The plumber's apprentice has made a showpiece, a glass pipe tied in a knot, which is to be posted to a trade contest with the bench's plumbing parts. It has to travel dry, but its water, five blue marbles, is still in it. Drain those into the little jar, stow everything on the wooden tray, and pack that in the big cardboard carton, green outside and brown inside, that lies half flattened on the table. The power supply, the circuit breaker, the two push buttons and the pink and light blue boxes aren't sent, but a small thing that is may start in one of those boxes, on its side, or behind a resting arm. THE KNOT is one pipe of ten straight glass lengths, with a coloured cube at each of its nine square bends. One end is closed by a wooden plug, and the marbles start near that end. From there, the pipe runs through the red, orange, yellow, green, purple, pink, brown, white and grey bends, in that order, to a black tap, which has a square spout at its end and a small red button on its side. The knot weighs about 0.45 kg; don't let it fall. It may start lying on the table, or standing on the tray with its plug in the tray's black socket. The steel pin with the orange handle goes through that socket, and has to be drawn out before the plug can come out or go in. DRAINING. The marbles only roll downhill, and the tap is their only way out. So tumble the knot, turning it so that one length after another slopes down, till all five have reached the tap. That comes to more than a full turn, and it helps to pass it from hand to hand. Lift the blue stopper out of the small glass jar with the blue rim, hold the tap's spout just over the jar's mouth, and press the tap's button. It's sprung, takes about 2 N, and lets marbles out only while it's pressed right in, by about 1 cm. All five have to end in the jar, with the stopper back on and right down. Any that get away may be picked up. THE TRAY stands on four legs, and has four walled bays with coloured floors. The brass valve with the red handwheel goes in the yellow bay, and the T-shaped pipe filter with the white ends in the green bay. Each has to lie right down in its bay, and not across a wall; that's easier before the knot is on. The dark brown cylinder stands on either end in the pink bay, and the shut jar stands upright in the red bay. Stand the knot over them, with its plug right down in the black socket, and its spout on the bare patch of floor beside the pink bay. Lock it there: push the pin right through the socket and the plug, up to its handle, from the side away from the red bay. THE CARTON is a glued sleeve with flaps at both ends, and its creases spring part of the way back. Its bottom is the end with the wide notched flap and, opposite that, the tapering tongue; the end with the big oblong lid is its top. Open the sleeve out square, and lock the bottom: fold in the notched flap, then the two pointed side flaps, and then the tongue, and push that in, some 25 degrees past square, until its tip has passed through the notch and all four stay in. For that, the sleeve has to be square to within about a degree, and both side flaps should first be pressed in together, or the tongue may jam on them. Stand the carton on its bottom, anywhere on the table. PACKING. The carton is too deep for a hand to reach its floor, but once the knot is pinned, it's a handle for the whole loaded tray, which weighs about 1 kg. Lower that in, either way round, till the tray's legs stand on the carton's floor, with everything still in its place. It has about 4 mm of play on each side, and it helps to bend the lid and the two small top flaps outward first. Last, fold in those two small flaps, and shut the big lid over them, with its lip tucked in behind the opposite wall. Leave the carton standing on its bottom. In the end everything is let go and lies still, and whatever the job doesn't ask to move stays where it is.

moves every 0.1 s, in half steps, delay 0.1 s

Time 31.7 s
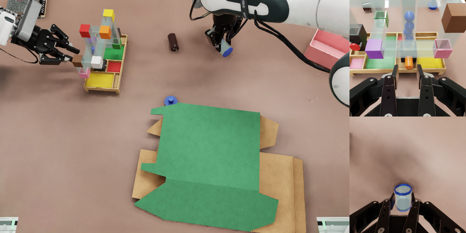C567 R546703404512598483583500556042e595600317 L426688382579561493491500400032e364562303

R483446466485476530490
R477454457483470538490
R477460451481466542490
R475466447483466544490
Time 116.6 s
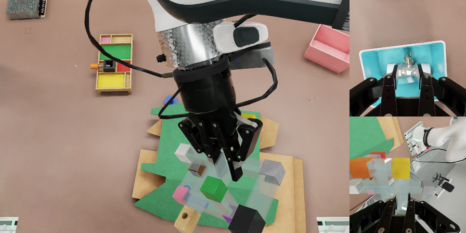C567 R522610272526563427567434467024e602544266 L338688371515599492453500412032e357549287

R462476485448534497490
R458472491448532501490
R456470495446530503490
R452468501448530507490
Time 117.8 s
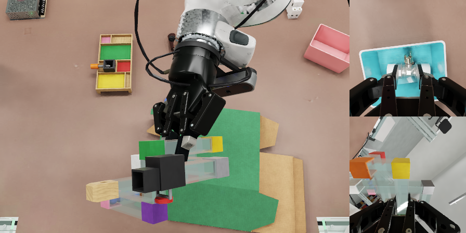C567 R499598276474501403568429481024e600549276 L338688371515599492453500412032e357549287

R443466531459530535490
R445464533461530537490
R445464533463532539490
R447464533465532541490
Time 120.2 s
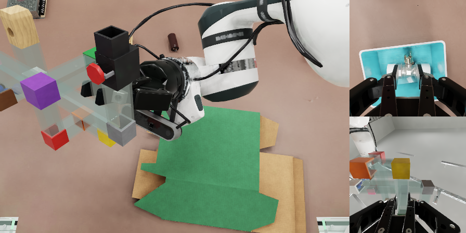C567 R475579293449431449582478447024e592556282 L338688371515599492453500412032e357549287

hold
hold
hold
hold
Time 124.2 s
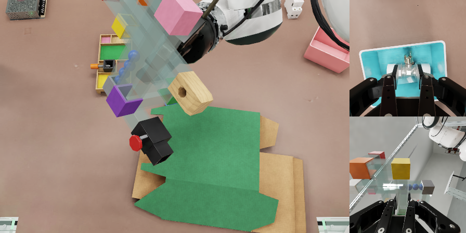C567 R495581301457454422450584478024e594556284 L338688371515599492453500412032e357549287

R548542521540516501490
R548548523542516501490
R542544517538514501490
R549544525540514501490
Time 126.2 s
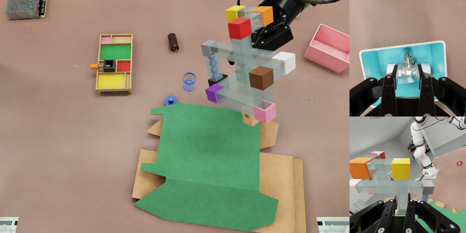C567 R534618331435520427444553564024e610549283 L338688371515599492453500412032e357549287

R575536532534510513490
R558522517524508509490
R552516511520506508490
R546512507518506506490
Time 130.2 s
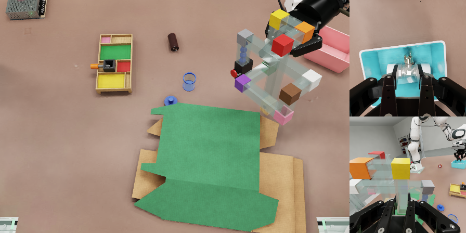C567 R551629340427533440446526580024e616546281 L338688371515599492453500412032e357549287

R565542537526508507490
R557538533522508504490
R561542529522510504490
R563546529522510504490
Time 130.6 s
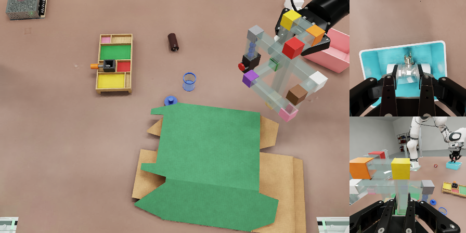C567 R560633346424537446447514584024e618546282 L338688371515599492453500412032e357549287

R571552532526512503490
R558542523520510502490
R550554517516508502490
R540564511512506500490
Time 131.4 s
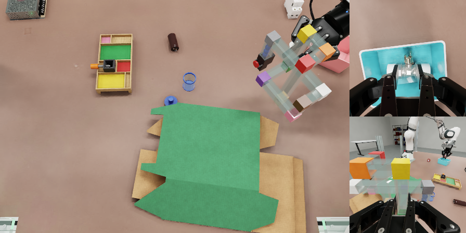C567 R573649352421544456452500587024e618548286 L338688371515599492453500412032e357549287

R504536502
R500530502502506502490
R498526504502506504490
R498524504502506504490
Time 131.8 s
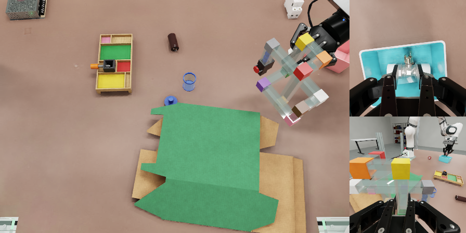C567 R574654352422545456451500587024e617550288 L338688371515599492453500412032e357549287

R498522504500506504490
R498522504500506504490
R498522504500506504490e516502508
R498518504502506504490e518500504
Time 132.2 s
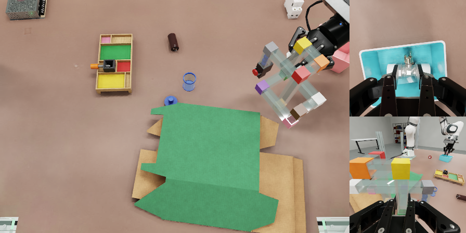C567 R574658351422544456451500587024e616551290 L338688371515599492453500412032e357549287

R498512506502506504490
R500504504502506504490
R500500502502506502490
R498500502502506502490
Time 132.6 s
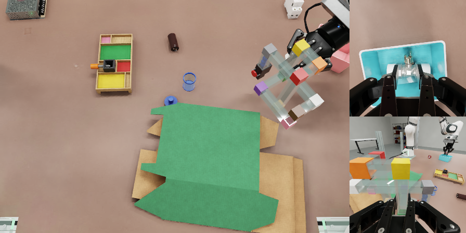C567 R574659352421544456451500587024e617552291 L338688371515599492453500412032e357549287

R498500502502506502490
hold
R498494498
R498492496
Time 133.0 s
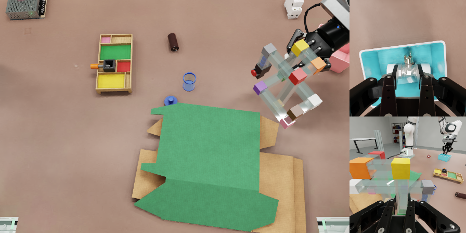C567 R574660352421544458453499588024e617552291 L338688371515599492453500412032e357549287

R498490496
R498490496
R498492498
hold
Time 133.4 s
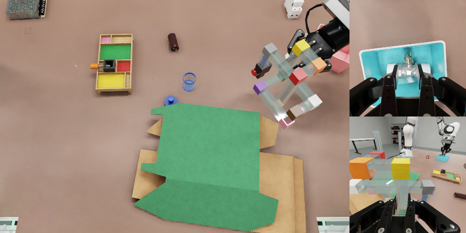C567 R574659352420543459454498589024e618551290 L338688371515599492453500412032e357549287

hold
R500504500
R500506500
R500506500
R500504500
R500504502
hold
L502514498
L504526496
L506544494
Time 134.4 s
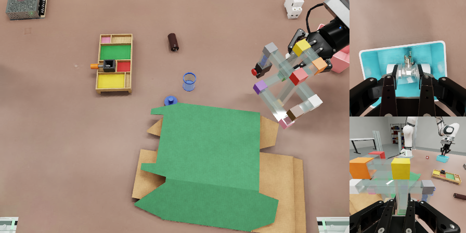C567 R574659352420543459454498589024e618551290 L338689371515598492453500412032e357550288

L510558494
L510550496
L510548494
L508540496
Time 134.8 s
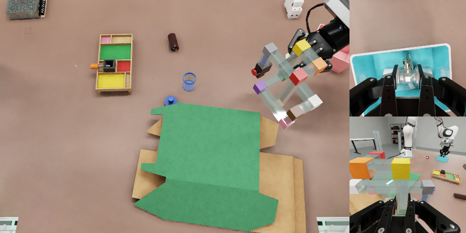C567 R574659352420543459454498589024e618551290 L339697370515598491453499412032e356552291

L508536496
L506524496
L506522496
L506518496
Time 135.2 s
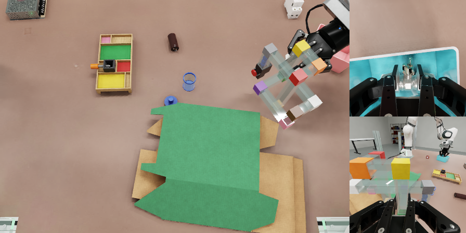C567 R574659352420544459454499589024e618551290 L340701370515598491453499412032e356554294

L506518496
L506518496
L506520494
L506522494
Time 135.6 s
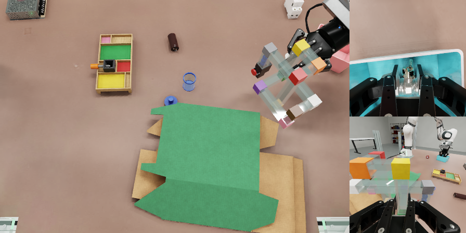C567 R574659352420544459454498589024e618551290 L340704370515598491453499412032e356555295

L506516494
L504510496
L504504496
L504500498
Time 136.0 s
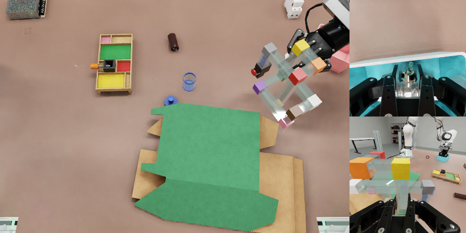C567 R573659352420544459454498589024e618551290 L340706369515598491453499412032e355556296

L504500498
L504500498502502500468
L502500496502502500468
L502500496502500500468
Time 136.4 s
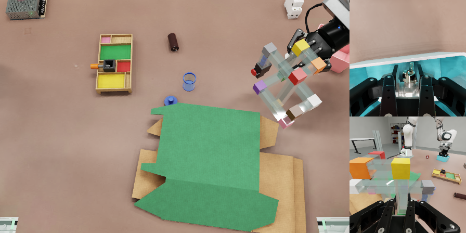C567 R573659352420544459454499589024e618551290 L341706370515598491453500412022e356556296

L500498496500500500479
L500498496500500500479
L500498496500500500479
L500498496
L500498496
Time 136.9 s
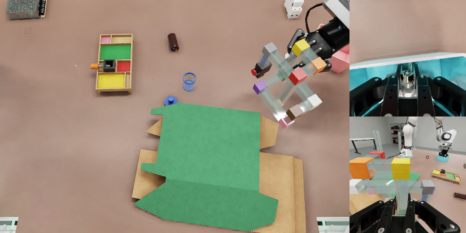C567 R574659352420544459454499589024e618551290 L341706370515598492453500412022e355556296

L502498496
L500498496
L500498496
L500498496
L500498496
L500498496
hold
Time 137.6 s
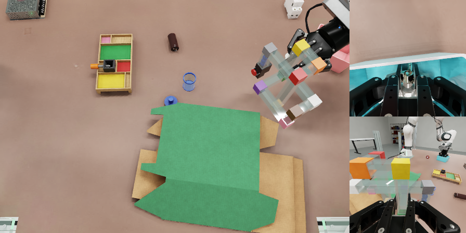C567 R574659352420544459454499589024e618551290 L341706369515599492453500412022e355556296

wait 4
L500482500
L500466500
L500438502
L500414504
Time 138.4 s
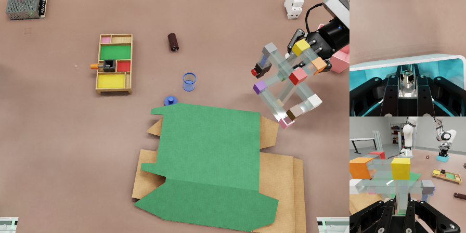C567 R574659352420544459454499589024e618551290 L341704369516598491453500412022e356554294

L498392504
L498380502
L502372500500504504490
L508368500500508506490
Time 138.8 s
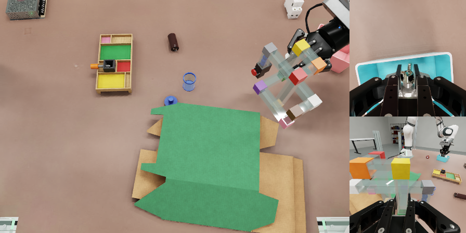C567 R574659352420544459454499589024e618551290 L343690370518598492452502412022e358549286

L520362502500514508490
L532356507500518508490
L548354513502524510490
L556354519502528510490
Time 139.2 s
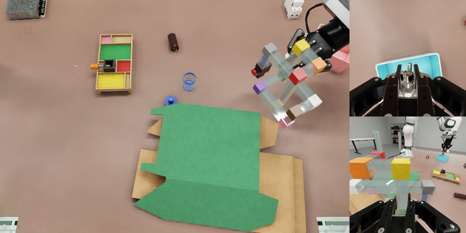C567 R574659352420544459454499589024e618551290 L348670369518598491444502417022e361543276

L569374528502530510490
L581394532502530510490
L585430536500528508490
L585458538500526508490
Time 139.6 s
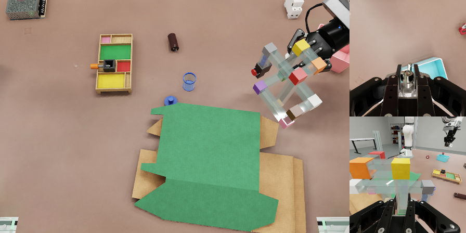C567 R574659352420544459454499589024e618551290 L361654370515598490432503426022e366540268

L581478540500522508490
L549488535500516508490
L549492537500514508490
L555492541500514510490
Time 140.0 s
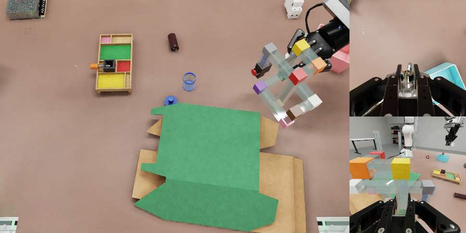C567 R574659352420544459454499589024e618551290 L374652372514598489425503434022e368540268

L569494546500516510490
L559496545498514508490
L565496547498512508490
L567498549498512508490
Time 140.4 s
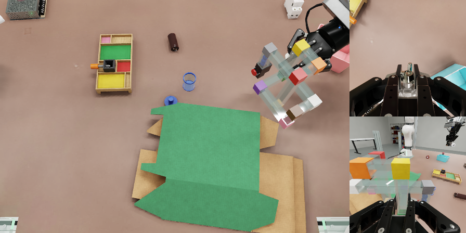C567 R574659352420544459454499589024e618551290 L385651373513599488419503441022e370540269

L575498554500514508490
L561498549500510508490
L565498549500510510490
L569498549498510510490
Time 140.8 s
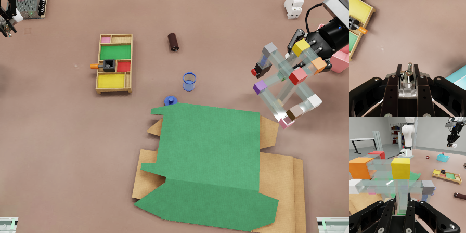C567 R574659352420544459454499589024e618551290 L396651375512599488415504448022e372541273

L579496552498512508490
L565498549500510508490
L569500551500510508490
L571500552500512508490
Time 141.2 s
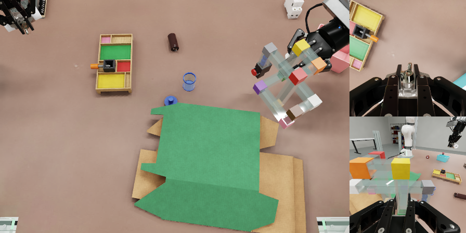C567 R574659352420544459454499589024e618551290 L407651377510599487411503455022e374543277

L583498554500512508490
L567498551500508508490
L573500552500510508490
L575502554500510508490
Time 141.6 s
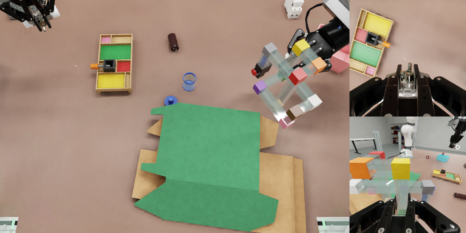C567 R574659352420544459454499589024e618551290 L419651379509599485407503463022e376546281

L585502554500512508490
L569504551500508508490
L571516552502510508490
L571528554502512508490
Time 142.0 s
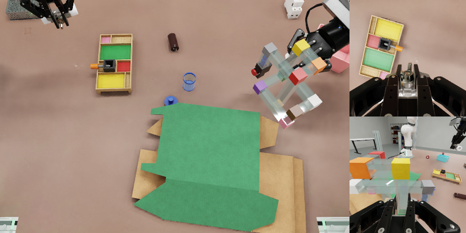C567 R574659352420544459454499589024e618551290 L430651382507598484405502470022e379549287

L571532552502512506490
L569550549500514506490
L563566549500516506490
L557576547500516506490
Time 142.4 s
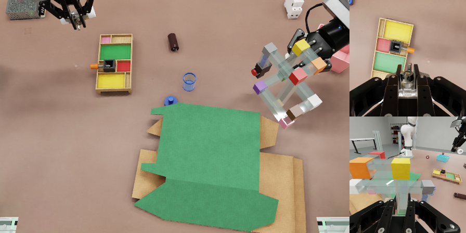C567 R574659352420544459454499589024e618551290 L440656383506598483402502478022e383554293

L551586547502518506490
L547592549502520504490
L545596551504520502490
L533574549504514502490
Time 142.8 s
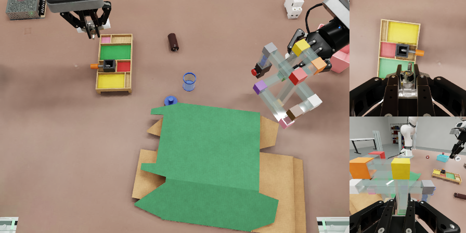C567 R574659352420544459454499589024e618551290 L446669384503598481401501488022e386561299

L531576547506512502490
L529576545506512502490
L529576543506512502490
L523560541506510504490
